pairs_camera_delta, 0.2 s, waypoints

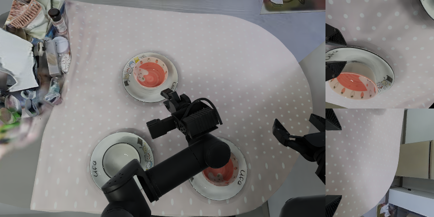R 384 21 753, -16 -57 81, 99 -13 10, 108. L 11 -37 884, -35 -30 89, -29 -86 -41, 31. Camera 878, 8 -34 -94

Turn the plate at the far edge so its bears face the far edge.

L: position x=+5 y=+8 z=+9 rotation rx=-1.3 ry=-0.8 rz=-4.0 grip=+1
